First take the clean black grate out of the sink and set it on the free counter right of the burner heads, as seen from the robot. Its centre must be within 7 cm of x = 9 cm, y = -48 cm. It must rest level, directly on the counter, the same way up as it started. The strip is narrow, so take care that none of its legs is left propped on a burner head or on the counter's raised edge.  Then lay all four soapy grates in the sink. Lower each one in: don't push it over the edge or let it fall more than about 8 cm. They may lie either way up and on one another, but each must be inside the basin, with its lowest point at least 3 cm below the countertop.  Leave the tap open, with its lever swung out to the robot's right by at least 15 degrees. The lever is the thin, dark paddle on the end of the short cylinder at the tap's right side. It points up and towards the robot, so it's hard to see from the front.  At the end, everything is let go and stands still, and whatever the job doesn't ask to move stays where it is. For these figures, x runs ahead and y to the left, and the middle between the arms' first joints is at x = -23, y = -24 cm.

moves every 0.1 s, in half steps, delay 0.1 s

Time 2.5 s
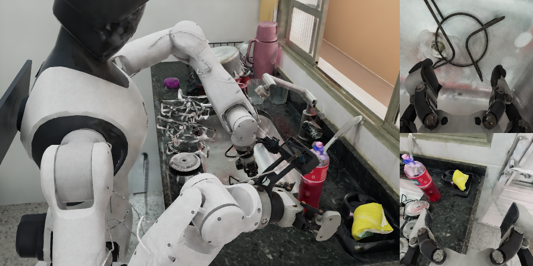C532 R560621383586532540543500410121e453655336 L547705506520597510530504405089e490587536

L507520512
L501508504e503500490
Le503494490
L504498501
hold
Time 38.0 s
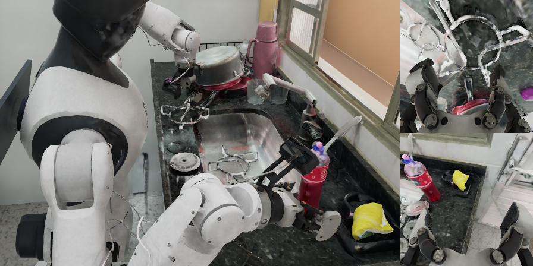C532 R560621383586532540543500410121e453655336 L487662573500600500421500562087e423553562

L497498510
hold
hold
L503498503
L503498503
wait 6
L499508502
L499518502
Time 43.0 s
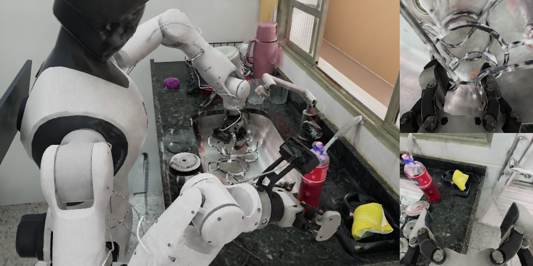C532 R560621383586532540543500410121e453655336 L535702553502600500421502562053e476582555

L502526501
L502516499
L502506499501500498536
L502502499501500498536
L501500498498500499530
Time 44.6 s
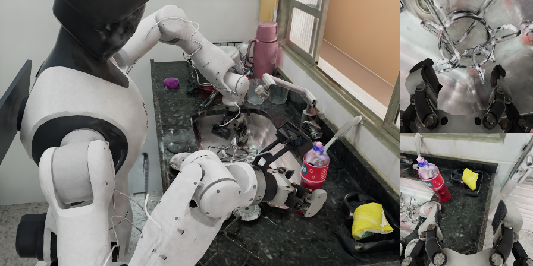C532 R558621398583537541542505410088e461649335 L533694554502600499421502562088e472577556

R485490627499494512475 L465382529
R489488628501494511482 L460384532
R495492634502494509474e612464561 L457398534
R501496637502494509482e606464574 L460412532e438444493
R505502635502496509490 L468442524e458458486
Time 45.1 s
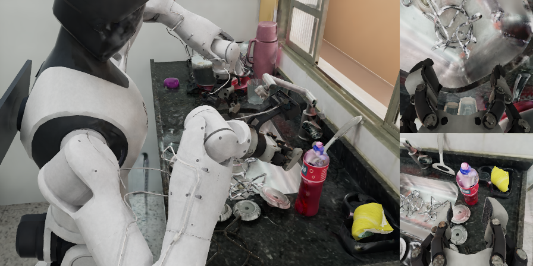C532 R556620430577546544544511411048e487639344 L523666562503600499422503562088e455560559

R509508636504496509500 L478462519
R516518635502496509500 L487484509
R523522633502498507500 L495494503
R528530629502498507500
R533536626502498507500
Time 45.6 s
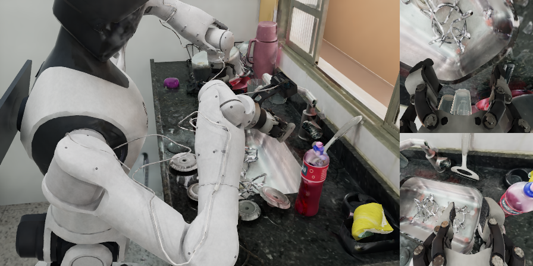C532 R560624464573550546544517412043e504636370 L520659565503600500421503562088e450555558

R541544620502500507500 Le505492489
R546550617503500505500 Le508492488
R552558610503502505500e479532617
R553566606503502505500e471530618
R548566595504502507500
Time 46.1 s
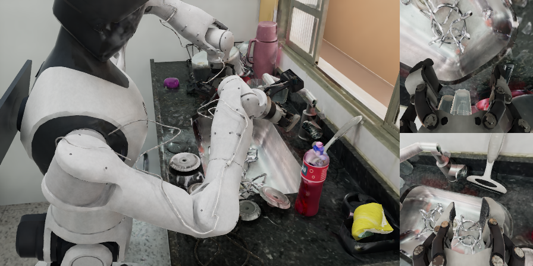C532 R573635494572551548543521412043e505640397 L520659565503600499421503562088e450554556

R548562580502502507500
R536544556
R524528534
R512510516
R503502505
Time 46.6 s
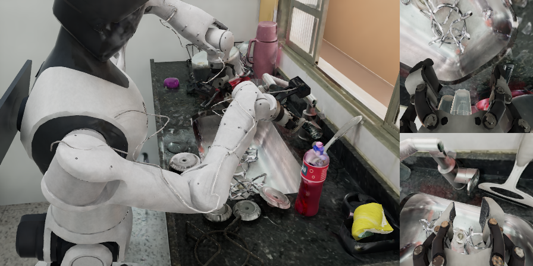C532 R582646509570553548542523412043e501640414 L520659565503600499421503562088e450554556

hold
hold
R508504502
R515508506
R530520513
R541526518
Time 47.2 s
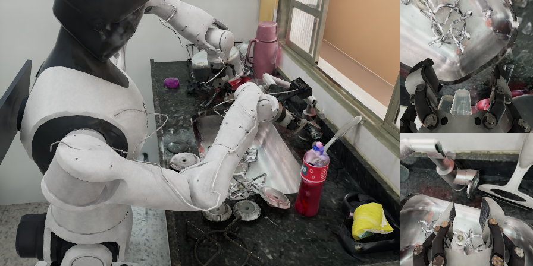C532 R584648511571552548542523412043e500639416 L520659565503600499421503562088e450554556

R542530512502502501500
R539528509
R530524496
R521516485
R519510478
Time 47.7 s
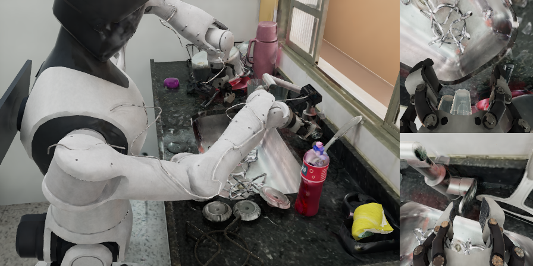C532 R593654513571552548542524413043e500635421 L520659565503600499421503562088e450554556

R517510476e513498477
R518512474e513498477
R520508474
R513506485
R510504488
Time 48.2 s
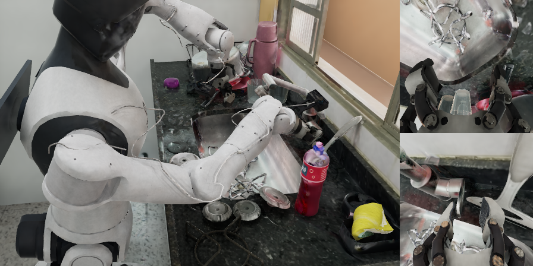C532 R597657508571552548542524413043e502635418 L520659565503600499421503562088e450554556

R507504491
R506502493
R503502497
R503502497
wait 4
R494496498
R490492499
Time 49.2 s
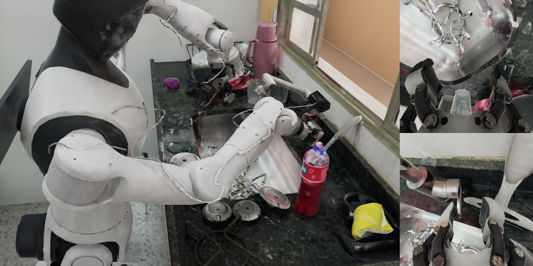C532 R598657507571552548542524412043e502635416 L520659565503600499421503562088e450554556

R469480493
R452470484
R442462477
R437458472
R450468479
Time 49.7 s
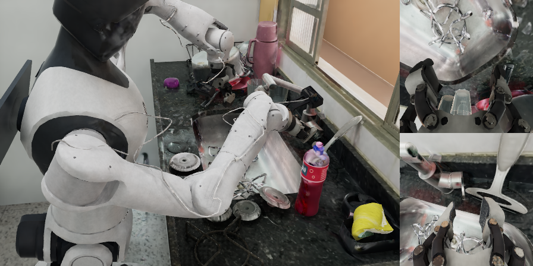C532 R588650502571552547541524412043e503640409 L520659565503600499421503562088e450554556

R466478488
R483492495
R494498500
R496502501
R496502501
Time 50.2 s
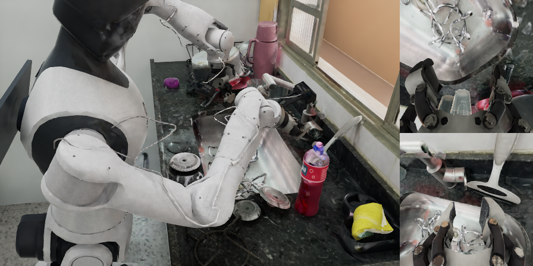C532 R583646499571552548541524412043e503641404 L520659565503600499421503562088e450554556

R495502503
hold
hold
hold
hold
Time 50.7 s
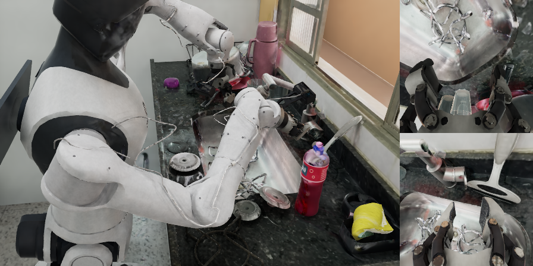C532 R583646499571552548542524412043e503641404 L520659565503600499421503562088e450554556

hold
hold
hold
hold
hold
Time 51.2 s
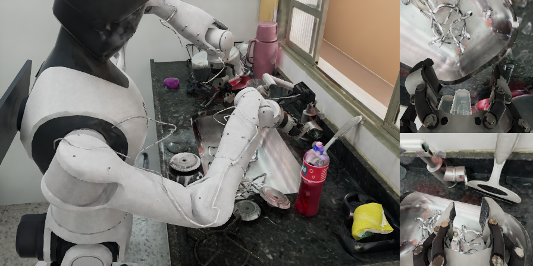C532 R582646499571552548542524412043e503642404 L520659565503600499421503562088e450554556

hold
hold
hold
hold
hold
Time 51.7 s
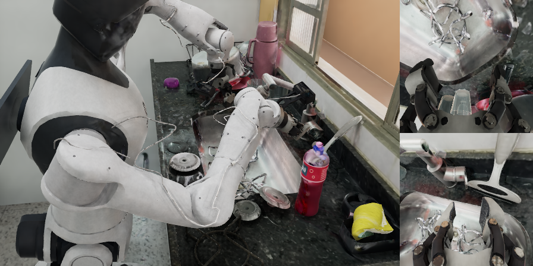C532 R582646499571552548542524412043e503642404 L520659565503600499421503562088e450554556

done
